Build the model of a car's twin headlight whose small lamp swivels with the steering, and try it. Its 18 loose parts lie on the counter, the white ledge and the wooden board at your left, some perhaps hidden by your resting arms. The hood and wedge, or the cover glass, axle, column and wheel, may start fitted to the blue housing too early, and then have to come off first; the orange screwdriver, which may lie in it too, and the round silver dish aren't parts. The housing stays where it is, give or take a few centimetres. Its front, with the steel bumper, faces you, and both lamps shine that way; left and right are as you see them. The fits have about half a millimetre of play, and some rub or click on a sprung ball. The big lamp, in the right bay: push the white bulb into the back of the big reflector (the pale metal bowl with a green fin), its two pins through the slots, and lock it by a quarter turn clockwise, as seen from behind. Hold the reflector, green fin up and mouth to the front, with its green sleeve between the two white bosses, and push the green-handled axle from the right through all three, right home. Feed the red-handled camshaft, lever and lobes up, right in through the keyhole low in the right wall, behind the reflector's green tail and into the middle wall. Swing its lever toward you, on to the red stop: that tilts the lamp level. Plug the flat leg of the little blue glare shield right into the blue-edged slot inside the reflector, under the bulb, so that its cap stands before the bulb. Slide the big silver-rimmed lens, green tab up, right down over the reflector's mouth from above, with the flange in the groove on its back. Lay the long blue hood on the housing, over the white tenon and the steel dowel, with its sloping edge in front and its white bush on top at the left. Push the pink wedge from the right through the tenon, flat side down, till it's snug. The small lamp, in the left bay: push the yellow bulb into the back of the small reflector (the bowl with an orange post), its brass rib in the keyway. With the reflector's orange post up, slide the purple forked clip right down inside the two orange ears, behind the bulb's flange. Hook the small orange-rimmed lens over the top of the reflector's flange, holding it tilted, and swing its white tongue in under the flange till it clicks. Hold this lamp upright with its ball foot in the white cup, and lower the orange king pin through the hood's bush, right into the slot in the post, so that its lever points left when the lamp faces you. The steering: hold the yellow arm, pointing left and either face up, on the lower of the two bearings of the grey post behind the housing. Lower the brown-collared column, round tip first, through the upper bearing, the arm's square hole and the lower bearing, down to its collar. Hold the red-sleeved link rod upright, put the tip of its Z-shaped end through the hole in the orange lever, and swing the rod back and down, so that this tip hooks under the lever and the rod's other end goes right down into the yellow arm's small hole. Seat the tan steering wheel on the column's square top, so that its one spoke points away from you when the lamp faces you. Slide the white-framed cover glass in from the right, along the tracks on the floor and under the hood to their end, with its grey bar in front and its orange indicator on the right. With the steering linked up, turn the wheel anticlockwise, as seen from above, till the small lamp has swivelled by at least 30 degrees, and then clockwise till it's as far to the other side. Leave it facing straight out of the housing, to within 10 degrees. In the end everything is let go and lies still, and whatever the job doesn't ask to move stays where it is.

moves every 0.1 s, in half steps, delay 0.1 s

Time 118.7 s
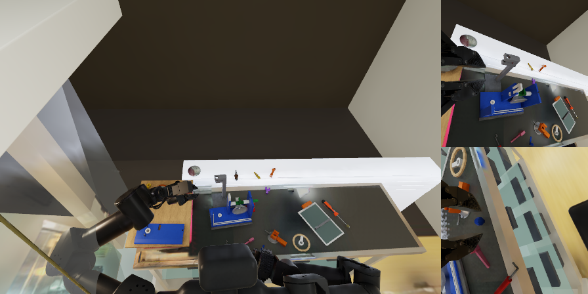C547 R556785341517587546406500534042e628717289 L474724390554569548522544413022e381700307

R506514505
R502516506
R504516505
R502514506
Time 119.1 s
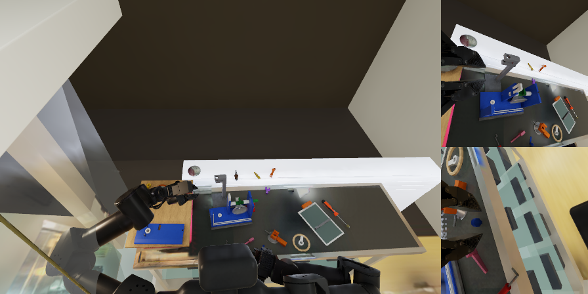C547 R557788342517587546406501534042e628717289 L474724390554569548522544413022e381700307

R501508504
R501510504
R499512504
R501510504
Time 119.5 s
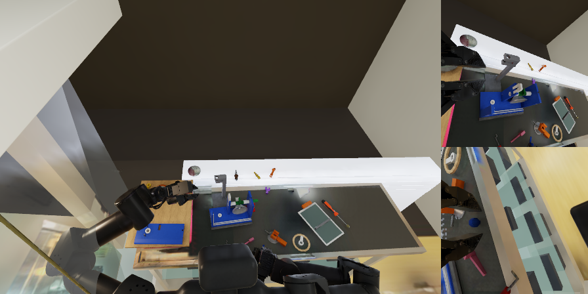C547 R557790343517587546406501534042e627718289 L474724390554569548522544413022e381700307

R499506502
hold
R498502501501498502460
R500500500501498502460
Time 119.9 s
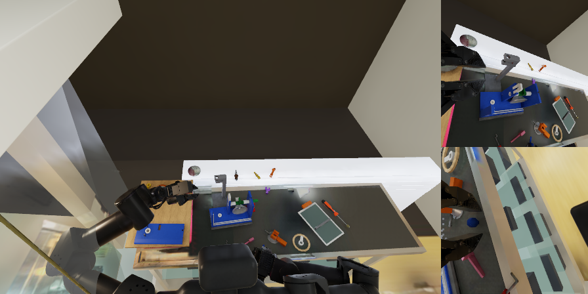C547 R557791344517587546406500534037e627718289 L474724390554569548522544413022e381700307

R503500497500500500468
R499500498500500500482
R498500499500500500482
R498500499500500500482
